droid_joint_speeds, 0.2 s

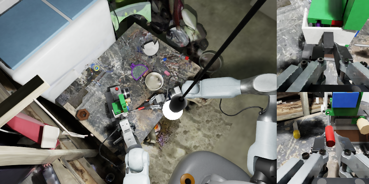R joints -120 -26 61 95 93 21 -25, 594 -198 111, 62 74 -27, 76 -65 -1, 13. L joints 123 70 -87 -91 -130 12 -22, 657 -89 141, 64 -45 -62, -58 -81 0, 14. Camera 483 17 1099, 17 -28 -94, -85 -53 0

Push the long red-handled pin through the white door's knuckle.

[0.00, 0.00, 0.00, 0.00, 0.00, 0.00, 0.00, 1.00, 0.01, 0.00, 0.00, 0.01, 0.02, 0.02, 0.04, 1.00]
